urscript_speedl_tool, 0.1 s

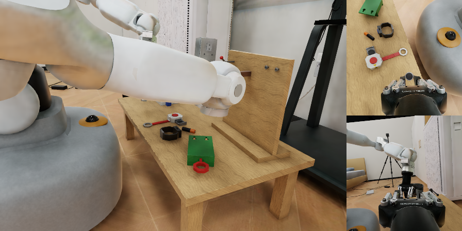R -21 112 707, -36 2 93, 93 11 36, 41. L -117 261 873, -3 89 -45, -99 -10 -12, 23. Camera 559, 0 36 93, 100 0 0

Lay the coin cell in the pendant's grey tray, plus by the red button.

speedl(in_tool([0.003, -0.003, 0.126, 0.01, 0.06, 0.03]), a=5) # right
rq_move(154) # right
speedl(in_tool([0.086, -0.005, -0.054, -0.18, 0.93, -0.60]), a=5) # left
rq_move(213) # left
